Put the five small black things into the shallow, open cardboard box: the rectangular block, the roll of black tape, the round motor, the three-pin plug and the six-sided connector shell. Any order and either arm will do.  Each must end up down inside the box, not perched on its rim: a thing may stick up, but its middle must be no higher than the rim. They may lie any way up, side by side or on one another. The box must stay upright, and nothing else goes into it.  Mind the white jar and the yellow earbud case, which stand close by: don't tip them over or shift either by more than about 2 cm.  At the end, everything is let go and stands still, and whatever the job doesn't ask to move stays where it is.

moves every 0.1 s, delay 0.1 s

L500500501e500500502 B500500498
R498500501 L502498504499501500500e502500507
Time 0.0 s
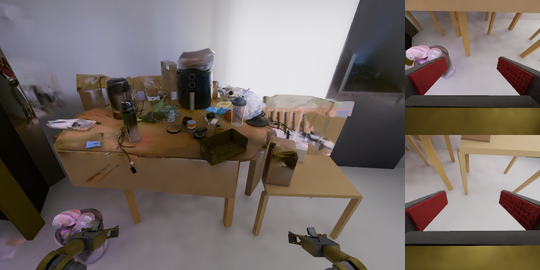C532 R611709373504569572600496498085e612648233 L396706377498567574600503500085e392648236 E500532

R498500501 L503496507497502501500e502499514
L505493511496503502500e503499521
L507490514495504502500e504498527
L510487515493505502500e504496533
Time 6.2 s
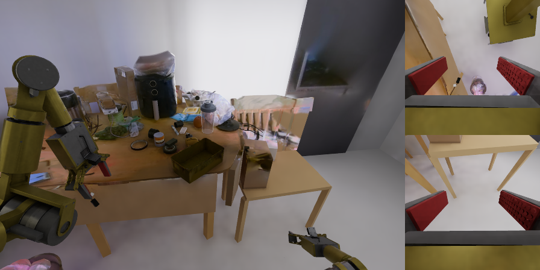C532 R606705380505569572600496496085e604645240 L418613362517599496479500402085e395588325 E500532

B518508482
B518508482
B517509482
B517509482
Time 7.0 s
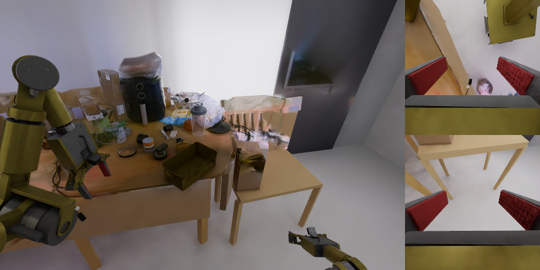C531 R609708375504569572600496497085e608647235 L421615356517599496481500402085e399590318 E500532

B517508482
B517508482
B517508482
B518508482
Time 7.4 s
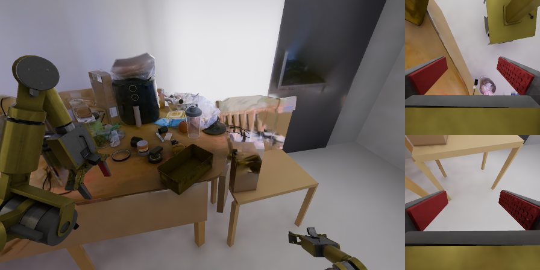C532 R615708375504569572600496498085e615648235 L427616355517599496481500402085e405591317 E500532

B518508482
B518508481
B517509482
B517509481
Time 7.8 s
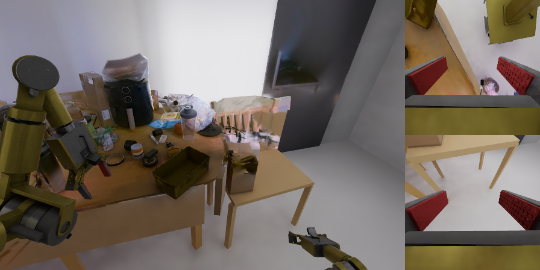C531 R611708373504569572600496498085e612648233 L423616352517599497481500402085e402591314 E500532

B517509481
B517508482
B517508482
B517508482
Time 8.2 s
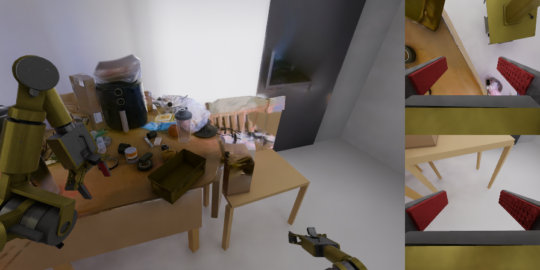C532 R610709378505569572600496497085e609648238 L422616359517599496480500402085e400591322 E500532

B517508482
B517508482
B517508482
B517508481
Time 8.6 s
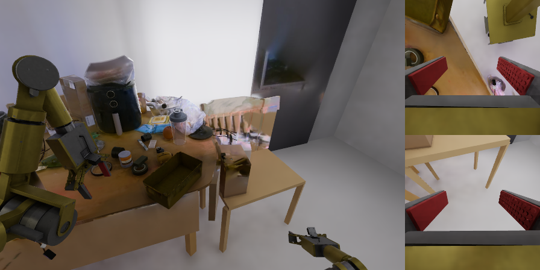C532 R612707377505569572600496497085e611646237 L423615357517599496481500402085e401589320 E500532

B517509481
B517509482
B517509482
B518508482
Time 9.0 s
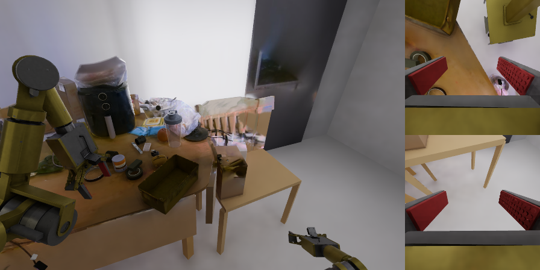C531 R612707379503569572600496499085e613646239 L424614357517599497482500402085e403589319 E500532

B518508482
B518508482
B517508481
B517508481
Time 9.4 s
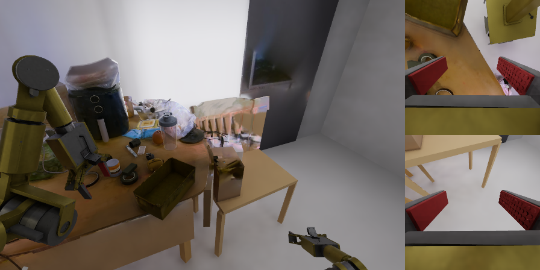C532 R606708375504569572600496498085e606647235 L418615355517599496481500402085e396590317 E500532

B517507481
B518507482
B518507482
B518507482
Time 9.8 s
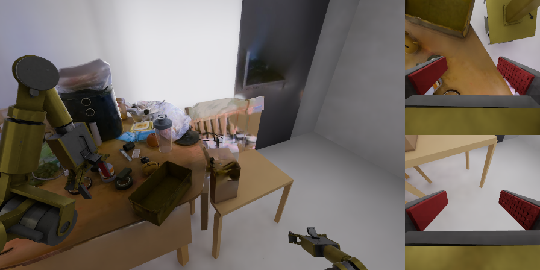C532 R613712376504569572600496498085e613651236 L425619355517599497482500402085e403594316 E500532

B518507482
B518507482
B518507482
B518507482
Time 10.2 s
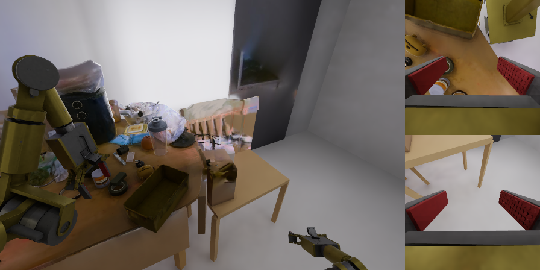C532 R608708375504569572600496498085e609647235 L420615354517599497481500402085e399590316 E500532

B518507482
B518507482
B518507482
B518507481
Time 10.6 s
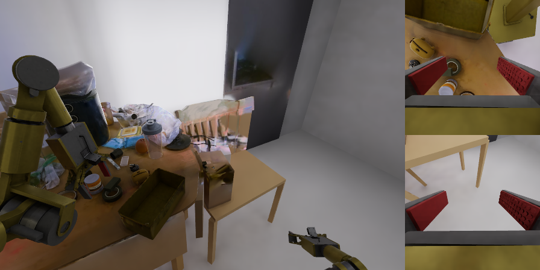C532 R610706378503569572600496499085e611646238 L422614356517599497482500402085e400589318 E500532

B517507481
B517507481
B517507482
B518507482
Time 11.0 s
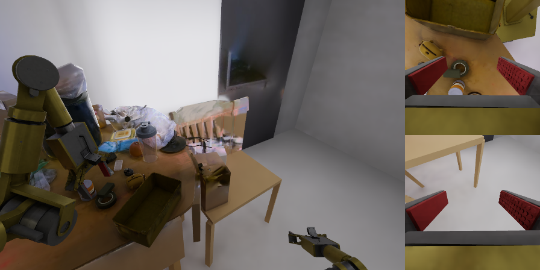C531 R610707379504569572600496498085e611647239 L422615357517599497482500402085e401590319 E500532

B514505487
B509503491
B505502495
hold
